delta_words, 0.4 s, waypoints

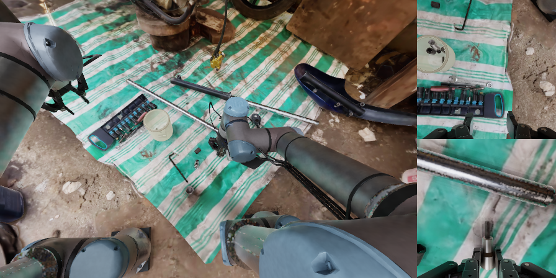R 105 731 269, -4 99 -14, 96 0 -28, 21. L -376 458 314, 0 100 -1, -58 -1 -82, 48. Camera 766, 6 91 42, 100 -7 0

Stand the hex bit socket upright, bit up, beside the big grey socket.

R left 2 down 1 near 5 tipaway 2 tipright 1 close 21
